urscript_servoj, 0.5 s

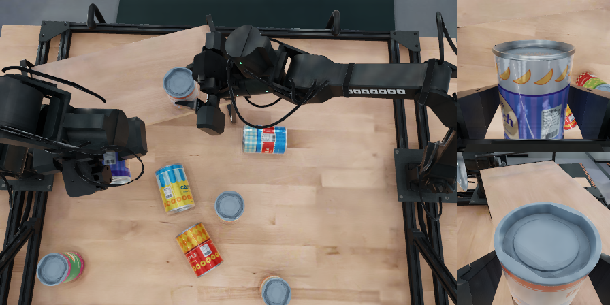R joints -17 110 78 4 -11 -8, 133 86 205, 7 89 -45, 100 -6 3, 61. L joints -2 77 75 -78 -2 76, -8 209 216, 2 -17 -99, 18 -97 17, 67. Camera -154 -8 846, 24 0 -97, 3 -100 0
servoj([-0.2959, 1.9201, 1.3658, 0.0675, -0.1971, -0.1423]) # right
rq_move(61) # right
servoj([-0.0335, 1.3425, 1.3130, -1.3673, -0.0293, 1.3343]) # left
rq_move(42) # left

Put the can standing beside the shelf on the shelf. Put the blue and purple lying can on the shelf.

servoj([-0.4381, 2.3176, 1.9471, -0.1099, -0.3347, -0.1866]) # right
rq_move(100) # right
servoj([0.4661, 1.2546, 1.1747, -1.3033, 0.0438, 1.7723]) # left
rq_move(79) # left
